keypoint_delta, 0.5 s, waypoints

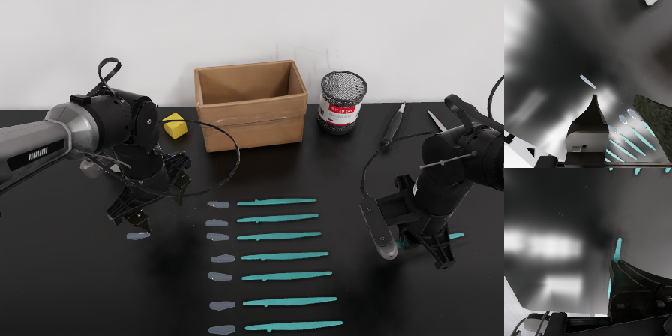R 244 551 277, 7 100 2, -18 0 98, 6. L -156 543 327, 0 100 -1, 66 1 75, 60. Camera 593, -1 79 61, 100 1 0

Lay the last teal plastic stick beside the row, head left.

R488492511493500504503500493 L474498486514500493485501511
